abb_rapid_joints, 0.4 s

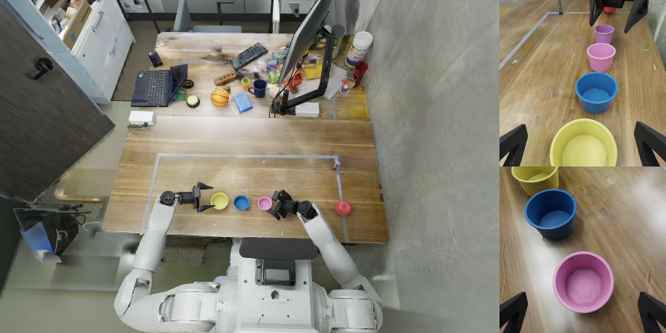R joints 5 -28 24 115 1 -40 44, 436 -29 102, 31 71 -63, 90 -43 -4, 89. L joints -10 46 -3 -98 23 -3 71, 451 267 139, 17 -92 -35, -99 -16 -6, 88. Camera 74 52 1414, 39 2 -92, 3 -100 -1
T_ROB_R: MoveAbsJ [4.9,-28.3,23.5,115.2,1.4,-40.2,44.3], vmax, fine, tool0;
T_ROB_R: g_MoveTo 89.2;
T_ROB_L: MoveAbsJ [-10.4,45.7,-2.6,-98.2,23.4,-3.4,70.8], vmax, fine, tool0;
T_ROB_L: g_MoveTo 88.2;

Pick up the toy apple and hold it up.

T_ROB_R: MoveAbsJ [16.1,-27.8,13.2,119.5,-2.8,-38.7,38.8], vmax, fine, tool0;
T_ROB_R: g_MoveTo 90.0;
T_ROB_L: MoveAbsJ [-10.3,42.3,-3.9,-101.8,19.8,-7.8,66.7], vmax, fine, tool0;
T_ROB_L: g_MoveTo 90.0;
